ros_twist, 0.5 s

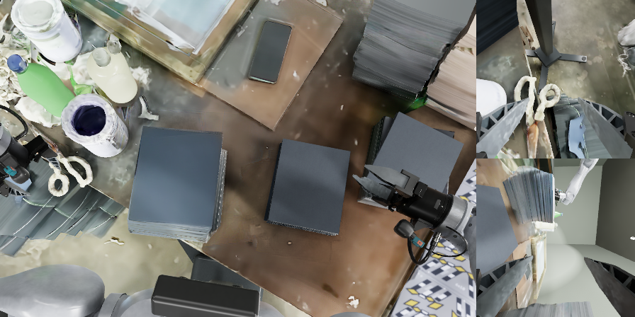R 310 -234 218, 34 94 0, 0 0 100, 82. L 222 437 67, -21 -27 -94, -79 61 0, 83. Camera 109 -26 1010, 24 4 -97, 16 -99 0

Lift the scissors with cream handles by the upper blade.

right_twist: {linear: {x: 0.000, y: 0.000, z: 0.000}, angular: {x: 0.00, y: 0.00, z: 0.00}}
right_gripper: {position: 0.083}
left_twist: {linear: {x: -0.010, y: -0.018, z: -0.016}, angular: {x: 0.00, y: -0.01, z: 0.00}}
left_gripper: {position: 0.073}
